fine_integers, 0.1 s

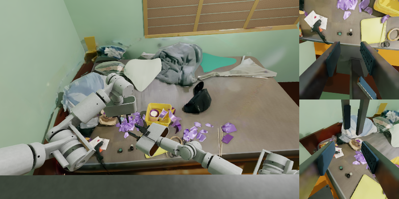R 435 103 365, 53 76 -37, 82 -58 0, 46. L 491 162 366, 0 1 -100, 19 -98 -1, 34. Base. Camera 57 0 1068, 65 2 -76, 0 -100 -2
43463,10300,36498,-19944,-10333,-13457,4638,49118,16209,36641,-31172,-3010,-30,3433,0,0,0

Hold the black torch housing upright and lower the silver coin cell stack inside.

43433,10296,35027,-19944,-10333,-13457,4574,49121,16175,35235,-31172,-3010,-30,3379,-14,5,2
